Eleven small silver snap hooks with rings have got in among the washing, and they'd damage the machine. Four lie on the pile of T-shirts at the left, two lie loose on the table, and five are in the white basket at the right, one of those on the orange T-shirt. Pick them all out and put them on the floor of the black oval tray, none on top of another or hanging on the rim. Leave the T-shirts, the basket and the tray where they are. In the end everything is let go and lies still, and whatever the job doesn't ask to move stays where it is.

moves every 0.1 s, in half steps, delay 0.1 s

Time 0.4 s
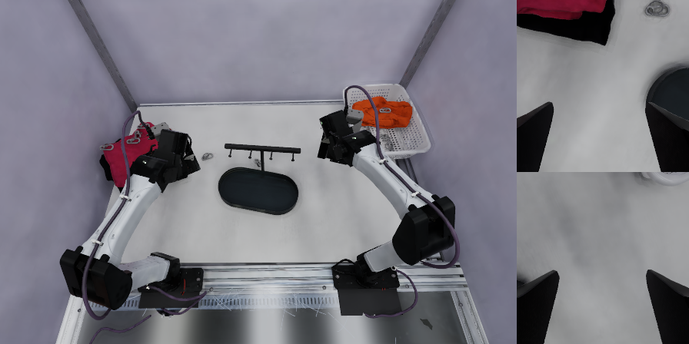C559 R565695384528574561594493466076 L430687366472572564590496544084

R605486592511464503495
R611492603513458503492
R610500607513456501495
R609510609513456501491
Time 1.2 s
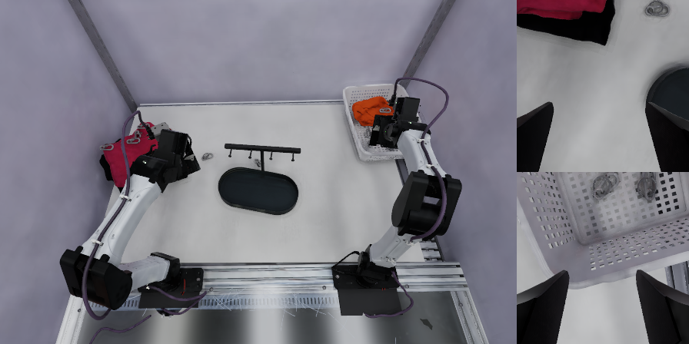C559 R607704405513576563598498482057 L430687366472572564590496544084

R607534610516478498495
R591542601514482497500
R576544593512484497500
R550534578512486497500
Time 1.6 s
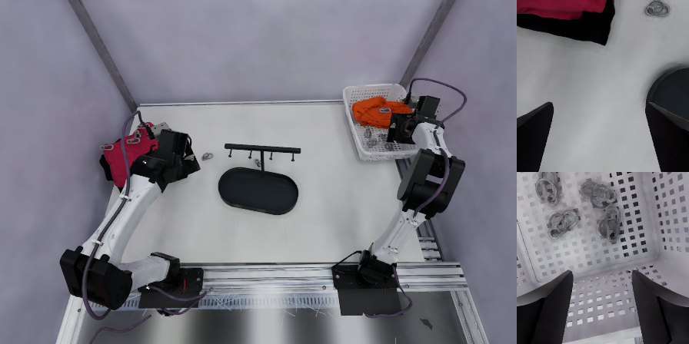C559 R624717416509577563599499486052 L430687366472572564590496544084

R535524570512488497500
R522510558512490497500
R514500550512492497500
R508488541514494497500
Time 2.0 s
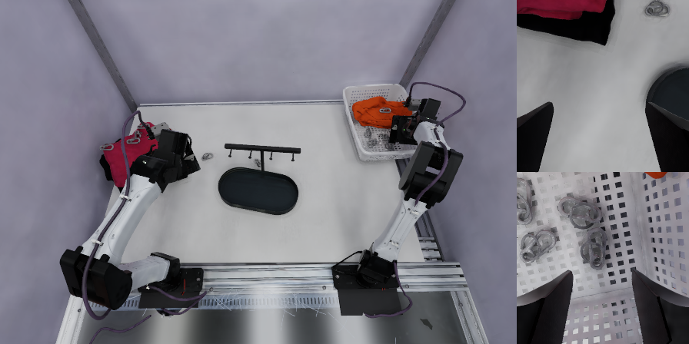C559 R627725421507579561599500489052 L430687366472572564590496544084

R507480535514494497500
R506474534514494497500
R506474532514494497500
R506474532514496497500
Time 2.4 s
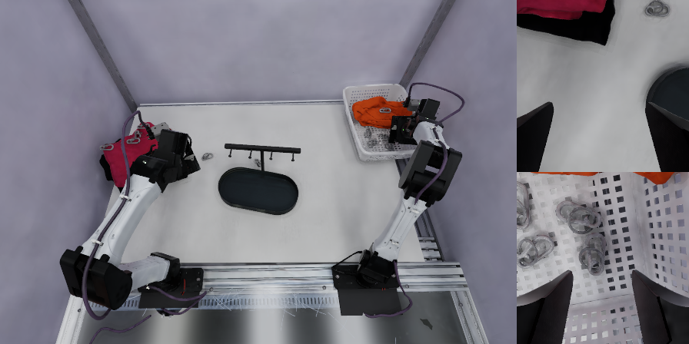C559 R628725421506578562599500490052 L430687366472572564590496544084

R505476530514496497500
R504478526512496497500
R503484520508498498500
R500492510
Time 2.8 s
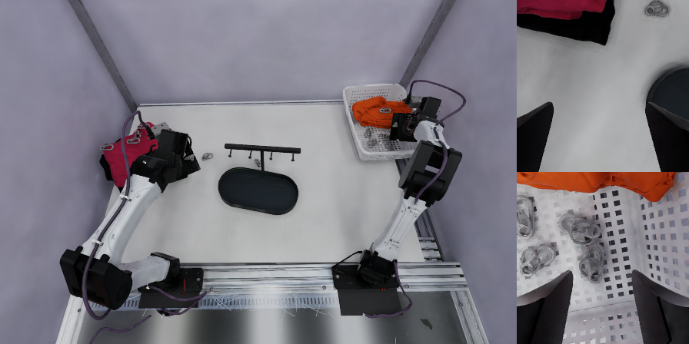C559 R628722425506575566600499491052 L430687366472572564590496544084

hold
R497504497
R497506497
R497506497
R497506497
R497504497
R497504497
R499504496
R499504496
R499504496
R497504497
R499504496
R499504496
R497504497
R497504497
R499504496
R492514502504502501500
R485524506508502500500
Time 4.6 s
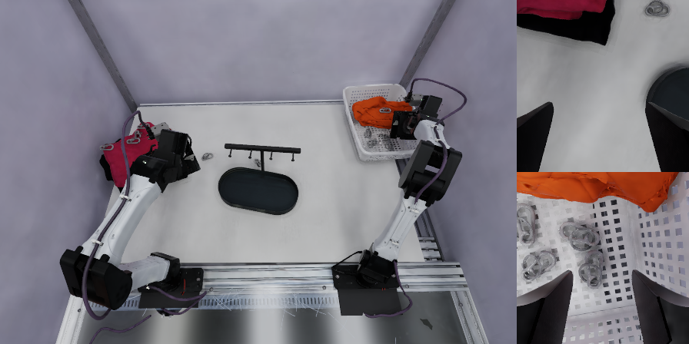C559 R629722425507574567600499491052 L430687366472572564590496544084

R483540506507504502500
R484538510505504503500
R492528516507504502500
R495532514502504501500
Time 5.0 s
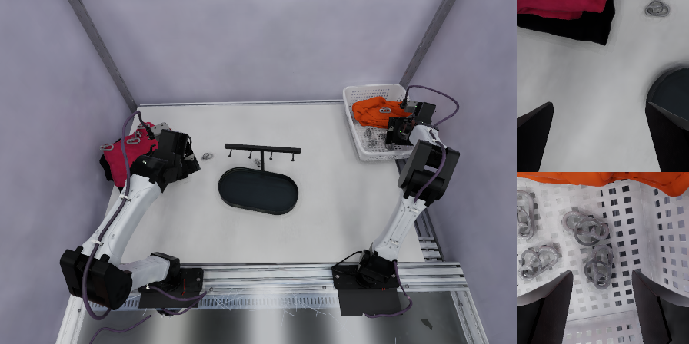C559 R626729425505575566600501491052 L430687366472572564590496544084

R498536507499504502500
R497534505
R497522505499502502500
R498512507
